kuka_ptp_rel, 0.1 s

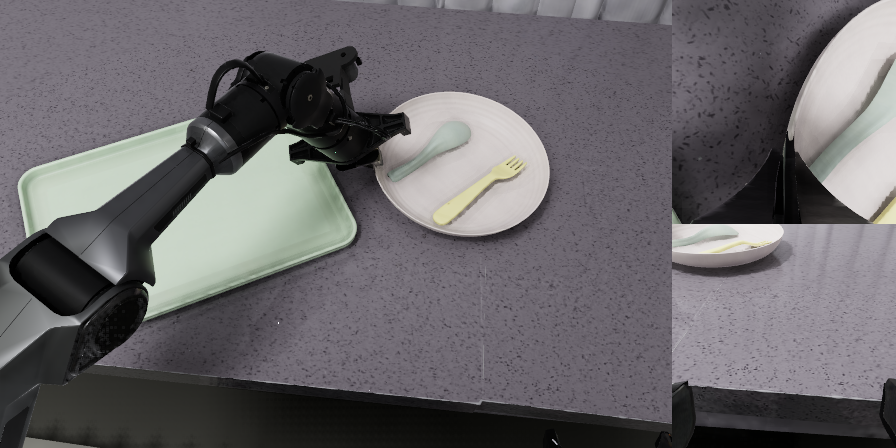R joints 7 -1 2 1 21 1, 176 -274 45, 94 11 -31, 11 -99 -2, 100. L joints -28 134 -127 -12 58 -34, 495 -20 37, 36 -39 -85, 8 -89 44, 3. Camera 14 -38 645, 53 7 -85, 13 -99 0

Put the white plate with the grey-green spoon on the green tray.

L: PTP_REL {A1 0.00, A2 0.09, A3 -1.02, A4 0.07, A5 0.79, A6 -0.21}
L: GRIP(0.0)
